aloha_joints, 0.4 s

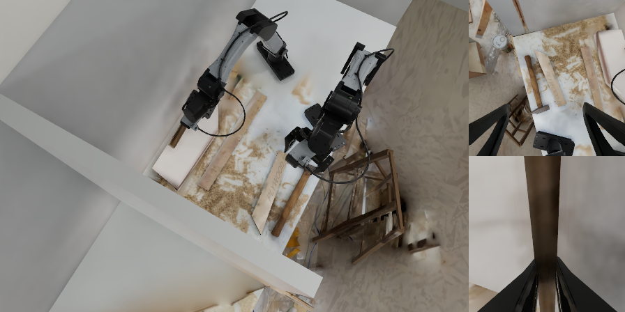R joints 18 115 86 -52 26 -17, 413 -122 84, 27 -36 -89, 48 -75 45, 24. L joints 29 77 97 -84 7 10, 252 295 317, 45 10 -88, 28 -96 3, 98. Camera 591 479 1394, -16 -26 -95, -86 51 0
[0.504, 1.340, 1.699, -1.461, 0.124, 0.183, 1.00, 0.319, 2.000, 1.505, -0.911, 0.445, -0.301, 0.24]

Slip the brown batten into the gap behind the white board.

[0.504, 1.340, 1.699, -1.461, 0.124, 0.183, 1.00, 0.283, 1.982, 1.509, -0.903, 0.449, -0.314, 0.10]
